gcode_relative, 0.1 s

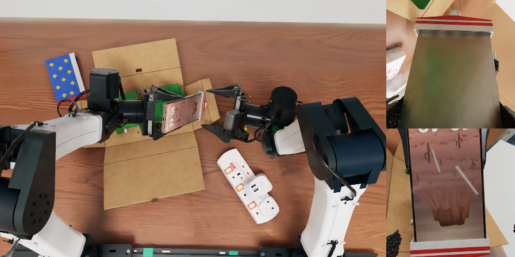R 367 -34 113, 21 98 -7, 66 -9 74, 99. L 346 52 136, 17 -94 -28, 68 -9 72, 78. Camera 43 1 750, 39 1 -92, 2 -100 -1

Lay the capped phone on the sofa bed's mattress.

T1 G91 G1 X1.2 Y3.9 Z-0.6 A0.0 B0.0 C-0.2 S99.6
T2 G91 G1 X0.0 Y0.0 Z0.0 A0.0 B0.0 C0.0 S36.8
